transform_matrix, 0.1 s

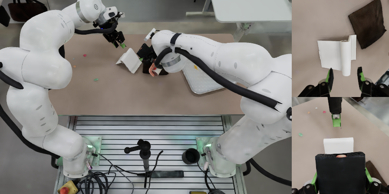R 474 22 150, 38 66 -64, 87 -50 0, 83. L 545 164 139, -23 -40 -89, -44 -77 46, 52. Camera -164 10 971, 42 1 -91, 0 -100 -1
right matrix: 0.321 0.866 0.384 0.474 0.557 -0.500 0.663 0.022 0.766 0.001 -0.643 0.150; gripper: 0.083
left matrix: 0.867 -0.442 -0.231 0.545 -0.499 -0.770 -0.398 0.164 -0.002 0.460 -0.888 0.139; gripper: 0.052

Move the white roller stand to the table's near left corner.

right matrix: 0.322 0.866 0.382 0.473 0.558 -0.499 0.663 0.022 0.765 -0.001 -0.644 0.150; gripper: 0.043
left matrix: 0.867 -0.442 -0.231 0.544 -0.499 -0.770 -0.398 0.159 -0.002 0.461 -0.888 0.131
